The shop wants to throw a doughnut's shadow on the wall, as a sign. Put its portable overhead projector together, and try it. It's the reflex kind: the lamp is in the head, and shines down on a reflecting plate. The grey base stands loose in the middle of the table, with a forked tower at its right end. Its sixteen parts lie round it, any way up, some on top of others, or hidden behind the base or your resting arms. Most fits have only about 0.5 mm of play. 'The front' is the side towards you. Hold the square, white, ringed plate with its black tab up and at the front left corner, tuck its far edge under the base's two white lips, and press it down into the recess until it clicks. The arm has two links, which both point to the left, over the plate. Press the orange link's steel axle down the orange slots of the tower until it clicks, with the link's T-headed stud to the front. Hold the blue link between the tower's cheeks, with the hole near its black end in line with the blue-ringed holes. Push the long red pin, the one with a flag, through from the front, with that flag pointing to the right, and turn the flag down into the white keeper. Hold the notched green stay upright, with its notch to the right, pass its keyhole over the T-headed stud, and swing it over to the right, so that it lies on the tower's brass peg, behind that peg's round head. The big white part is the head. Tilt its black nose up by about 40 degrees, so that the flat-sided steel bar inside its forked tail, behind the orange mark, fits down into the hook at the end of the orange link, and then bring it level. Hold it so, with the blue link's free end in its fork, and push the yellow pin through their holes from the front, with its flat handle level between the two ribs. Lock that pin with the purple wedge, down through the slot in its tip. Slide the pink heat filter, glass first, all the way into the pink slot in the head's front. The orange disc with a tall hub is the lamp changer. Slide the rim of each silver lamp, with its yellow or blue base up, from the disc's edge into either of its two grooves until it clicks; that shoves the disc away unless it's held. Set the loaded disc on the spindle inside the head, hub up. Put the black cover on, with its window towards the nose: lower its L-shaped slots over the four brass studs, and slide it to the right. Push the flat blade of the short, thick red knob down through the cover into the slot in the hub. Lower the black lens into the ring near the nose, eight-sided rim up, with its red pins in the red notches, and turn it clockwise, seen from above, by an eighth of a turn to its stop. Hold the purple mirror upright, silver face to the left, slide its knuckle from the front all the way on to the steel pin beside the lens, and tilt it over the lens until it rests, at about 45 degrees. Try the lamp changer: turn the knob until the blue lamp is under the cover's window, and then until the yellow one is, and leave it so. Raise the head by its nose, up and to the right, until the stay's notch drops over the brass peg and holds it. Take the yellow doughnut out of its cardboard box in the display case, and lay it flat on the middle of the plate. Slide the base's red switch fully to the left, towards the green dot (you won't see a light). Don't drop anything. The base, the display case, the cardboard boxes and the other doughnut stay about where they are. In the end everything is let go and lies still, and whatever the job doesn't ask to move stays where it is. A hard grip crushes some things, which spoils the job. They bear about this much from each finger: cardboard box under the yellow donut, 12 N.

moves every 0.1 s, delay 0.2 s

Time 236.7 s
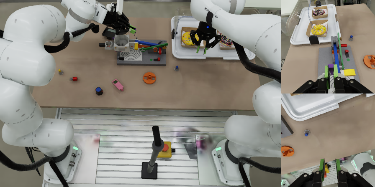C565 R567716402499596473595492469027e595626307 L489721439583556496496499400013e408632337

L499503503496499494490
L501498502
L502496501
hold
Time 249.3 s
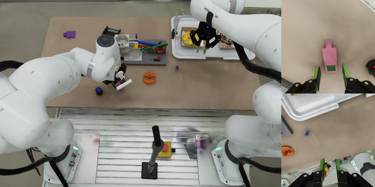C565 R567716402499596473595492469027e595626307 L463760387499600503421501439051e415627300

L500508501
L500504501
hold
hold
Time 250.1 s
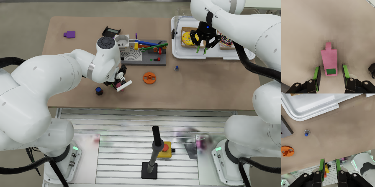C565 R567716402499596473595492469027e595626307 L463762387499600503421501439049e415627302

L500500500500500500461
L500500500500500500470
L500500500500500500473
L500500500500500500473
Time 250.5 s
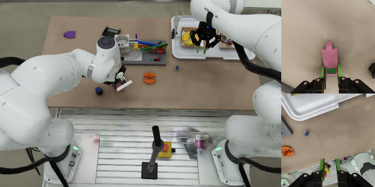C565 R567716402499596473595492469027e595626307 L463762387499600503421501439027e415627302

R496499500500497503500 L500493500500500500473
R491497499501494505500 L500485500
R485495498502490509500 L506474502500497497490
R482494497503487512500 L513470503499494493490
R481495498504486513500 L519473505498492489490
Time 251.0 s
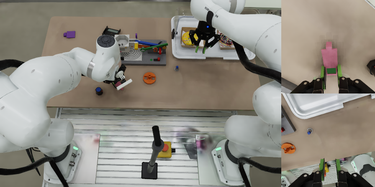C565 R564716403496596474597497475027e595626306 L463758387499600503422502438027e415627300

R482495498505486512500 L521477507498491488490
R481495497505486512500 L523480508498490488490
R481494497505486512500 L524480507497490488490
R482495498505487512500 L525480507497491488490
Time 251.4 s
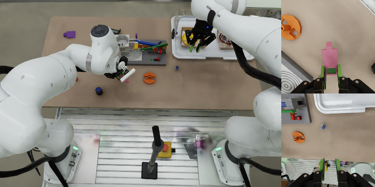C565 R556713402485597478599514497027e595626303 L471748390513599502431511428027e412627296

R481495498506487512500 L524482508497491488490
R481494497507486511500 L524483508496491489490
R481494497507486511500 L523483508496492489490
R481494498507487511500 L523482509496492490490
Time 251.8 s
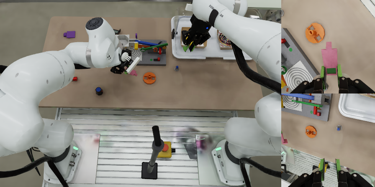C565 R548710402472595483592531522027e595626299 L482739393531595500446518418027e411627298

R482495499507487512500 L522483508496492490490
R482494498508487511500 L522483507495492490490
R481494497509487511500 L521484507495493489490
R481494497509487510500 L520484507495493490490
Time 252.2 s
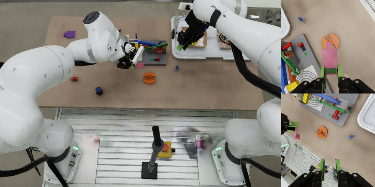C565 R541708401462592486582540541027e596626296 L490733396543590499458519411027e410627300

R481495497509487510500 L520484507495493491490
R481494499510488510500 L517487506495494491490
R483494499510489511500 L514489505495494491490
R490497498506493507500 L506495503497497494490
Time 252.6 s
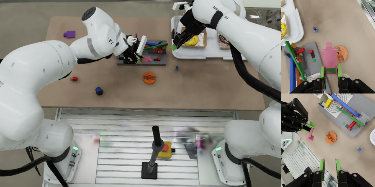C565 R533705401452587491566543562027e597626293 L498727399555584498470517406027e410626303

R495499499506493506500 L505496502497497494490
R495498500510490508500 L506495502496495492490
R494498499512488510500 L506495502495494491490
R495499498512488510500 L505496501495495492490
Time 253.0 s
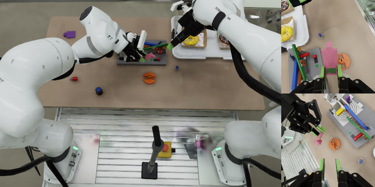C565 R529704401445583494552540575027e598626291 L501724400563578497478513403027e410626305

R494498499512489510500 L505496501495496492490
R495498500512490510500 L505497502495496492490
R495498499513490509500 L505497502496496493490
R494498499513490509500 L504497501496496494490
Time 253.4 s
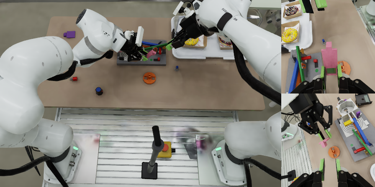C565 R527703401434575499531529591027e600626289 L504722401572569495488507401027e409626307

R494499499513490509500 L503496501496497494490
R495499499514490509500 L503497501496497494490
R495498499514491509500 L502498501497498495490
R495497499514491509500 L503498500498499497490
